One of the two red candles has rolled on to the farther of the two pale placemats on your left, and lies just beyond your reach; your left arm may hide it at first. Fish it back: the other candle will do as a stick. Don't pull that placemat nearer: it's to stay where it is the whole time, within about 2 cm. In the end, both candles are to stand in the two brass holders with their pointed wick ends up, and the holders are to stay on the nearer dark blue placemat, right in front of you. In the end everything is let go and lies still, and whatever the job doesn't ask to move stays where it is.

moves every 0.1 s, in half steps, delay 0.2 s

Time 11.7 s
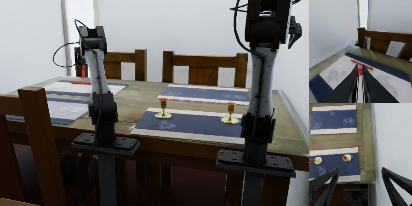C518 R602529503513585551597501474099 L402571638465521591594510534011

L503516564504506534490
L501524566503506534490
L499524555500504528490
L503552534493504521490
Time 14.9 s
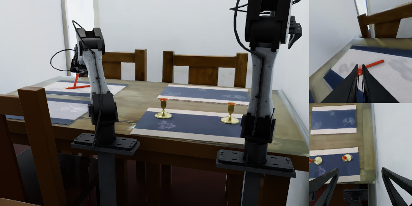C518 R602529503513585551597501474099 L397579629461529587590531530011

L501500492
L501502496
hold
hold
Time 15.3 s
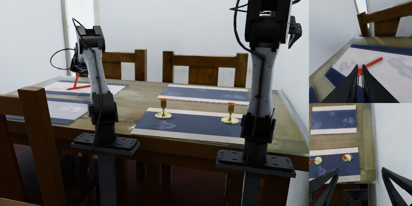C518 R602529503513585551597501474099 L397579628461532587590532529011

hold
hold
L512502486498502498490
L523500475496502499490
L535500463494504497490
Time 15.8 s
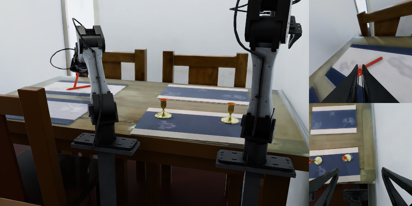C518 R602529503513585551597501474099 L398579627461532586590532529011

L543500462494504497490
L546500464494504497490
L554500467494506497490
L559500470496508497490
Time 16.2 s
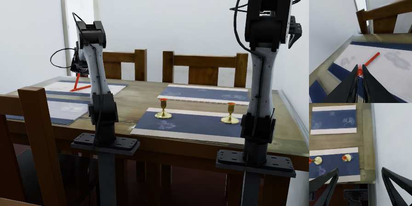C518 R602529503513585551597501474099 L401578619462536585591532527011

L558498468495508495490
L553498473497508494490
L548500480497508494490
L542498484499506496490
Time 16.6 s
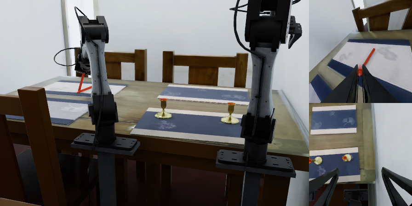C518 R602529503513585551597501474099 L409578612465540584592533523011

L539494487499506496490
L529466492499504492490
L518438496501502490490
L515422490497496480490
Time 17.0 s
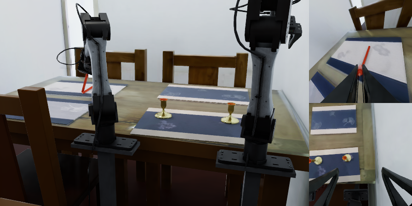C518 R602529503513585551597501474099 L414577609467543584592533520011

L514408486496492472490
L517404480495488464490
L521414473493486461490
L524430469488486457490
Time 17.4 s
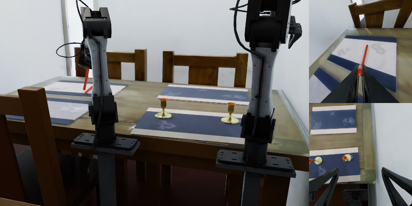C518 R602529503513585551597501474099 L415568605468550580594525522011

L526442466484486456490
L521462477489490465490
L519476487495494476490
L514488498500498484490
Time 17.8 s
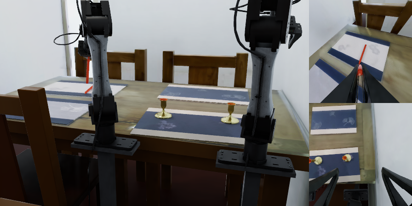C518 R602529503513585551597501474099 L418558599471561574595511528011

L511486509505500489490
L508476515509500493490
L507470519512502496490
L505472520512502498490
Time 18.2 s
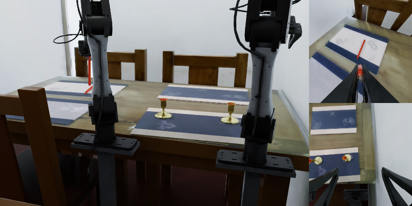C518 R602529503513585551597501474099 L420561596473566570595508529011

L502482514508502499490
L499492510
L499494508
L499496508
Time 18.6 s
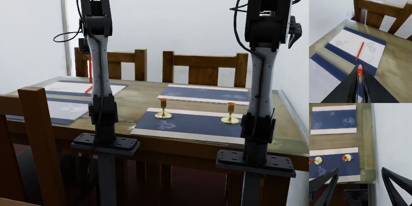C518 R602529503513585551597501474099 L420558598475564572596505529011

L499500506
L497504504
L498508502
L498508502
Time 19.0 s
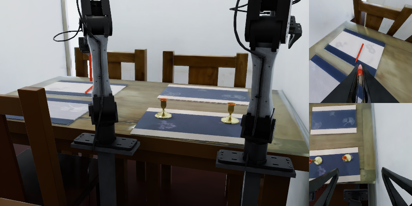C518 R602529503513585551597501474099 L420556599474563574596505529011

L500510500
L498510500
L500510500
L500508500
L500506500
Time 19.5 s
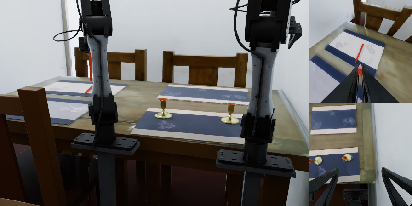C518 R602529503513585551597501474099 L420556599474563574596505529011

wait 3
L518492483498504500490
L538482467498508500490
L579476441496518501490
L614466416494528503490
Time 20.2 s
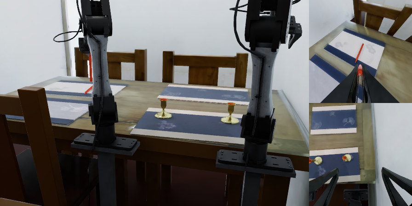C518 R602529503513585551597501474099 L421557599475563573596505528011

L644456402494538503490
L656454398497544504490
L660472396492546503491
L659488394486546504491
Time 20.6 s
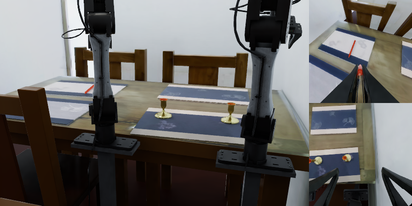C518 R602529503513585551597501474099 L440550588486563576599506513011

L657498394484546504490
L653502393484544504490
L651506391484544504490
L647504390485542506491
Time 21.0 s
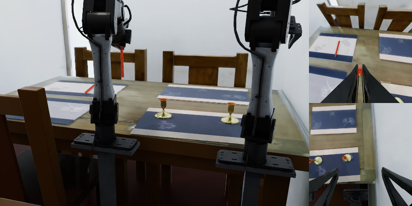C518 R602529503513585551597501474099 L468546575505565576599508487011

L645506392485542506490
L639508393485540508490
L633508395485538508491
L630500400487534508491
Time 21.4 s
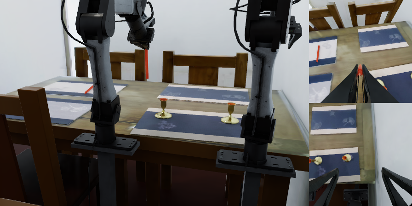C518 R602529503513585551597501474099 L496545561525568569591508459011

L631490406489534506491
L631492412491532505490
L632506416489532508490
L630512414487532510491
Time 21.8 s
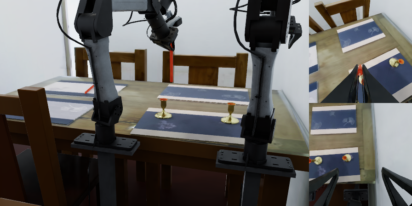C518 R602529503513585551597501474099 L522543546540571558577508437010

L630512416489534510491
L630510418489534508491
L625514421491534507491
L619518424491532507491
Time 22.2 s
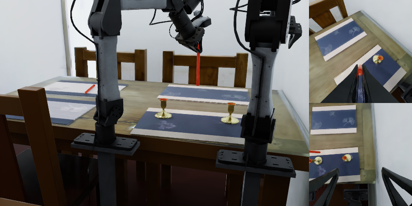C518 R602529503513585551597501474099 L548544533550574545561507421010

L598528434491528507491
L579532443491524507491
L545534462493518507491
L525530473495512505491
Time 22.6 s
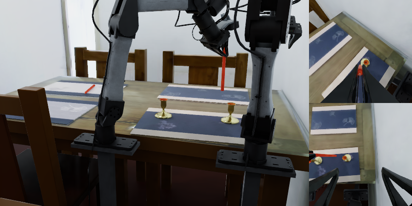C518 R602529503513585551597501474099 L568547523555576534546506412010

L506518483497508504490
L500508488
L499508490
L499508492
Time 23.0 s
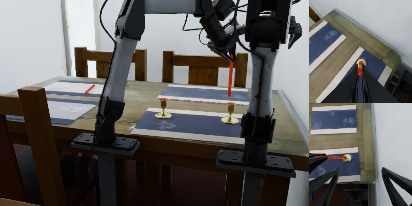C518 R602529503513585551597501474099 L571550521555578530543504410010

L499508492
L499508492
L497506492
L497506494
L496506497
L496506497
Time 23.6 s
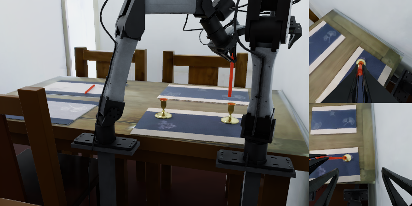C518 R602529503513585551597501474099 L572550520556578529542505409010

L496506499
L496506499
L496504499
L498504498
L498504500
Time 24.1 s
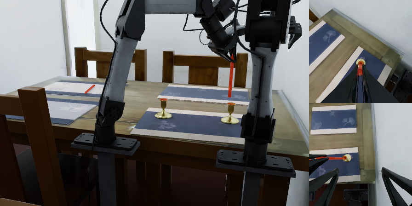C518 R602529503513585551597501474099 L571550520555578529542505409010

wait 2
L506504501
L515506504500498498491
L521508505
L527506506
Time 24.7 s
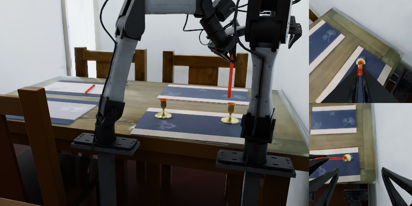C518 R602529503513585551597501474099 L571551520554579529541505409010

L523504507503498494491
L519498508503498492491
L515492508505498489491
L511498507503498492491
